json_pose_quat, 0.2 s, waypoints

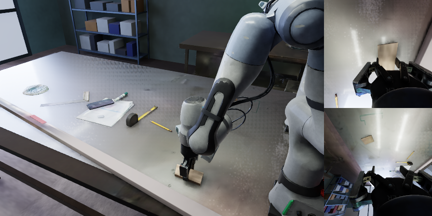R 353 -344 407, 47 1 -88, 1 100 2, 88. L 376 347 17, 0 1 -100, -4 100 1, 60. Camera 119 1011 728, 43 -75 -49, -87 -50 0
{"right": {"position": [0.353, -0.344, 0.407], "rotation": [0.245, 0.009, 0.969, 0.006], "gripper": 0.088}, "left": {"position": [0.376, 0.347, 0.017], "rotation": [0.001, 0.022, -1.000, -0.005], "gripper": 0.060}}

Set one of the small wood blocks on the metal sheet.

{"left": {"position": [0.377, 0.347, 0.015], "rotation": [0.000, 0.022, -1.000, -0.004], "gripper": 0.020}}
